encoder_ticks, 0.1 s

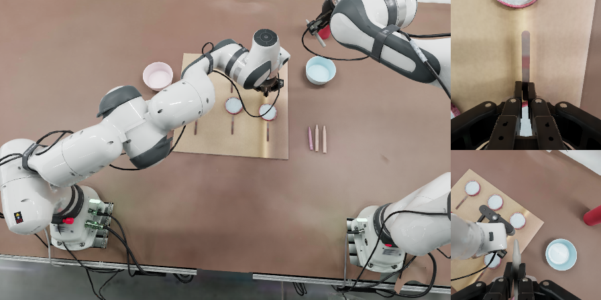R joints 44 -7 -16 -116 2 127 -12, 520 -229 381, 22 18 -96, 63 -77 0, 9. L joints -69 67 28 -56 -34 122 -40, 483 -125 44, 2 -13 -99, -1 -99 13, 7. Camera -150 0 1206, 31 2 -95, 7 -100 1
2553,1973,1869,723,2075,3489,1913,9,1267,2807,2368,1411,1665,3440,1589,7

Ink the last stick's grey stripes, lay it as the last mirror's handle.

2553,1976,1869,726,2075,3489,1915,0,1275,2842,2384,1455,1678,3432,1561,0
